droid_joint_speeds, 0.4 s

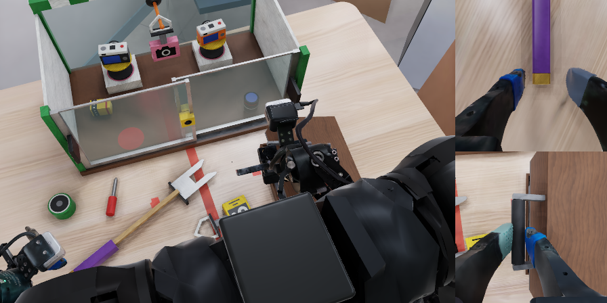R joints -13 12 -16 115 3 -27 -67, 249 -131 123, 52 -5 -85, -11 -99 0, 12. L joints -10 -66 55 65 -12 -39 -24, 195 271 49, 23 -54 -81, -92 -40 1, 37. Camera -51 66 787, 45 -16 -88, -34 -94 0

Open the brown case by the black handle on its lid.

[-0.10, 0.33, 0.65, 0.48, 0.44, 0.29, -0.41, 1.00, 0.00, 0.00, 0.00, 0.00, 0.00, 0.00, 0.00, 0.58]
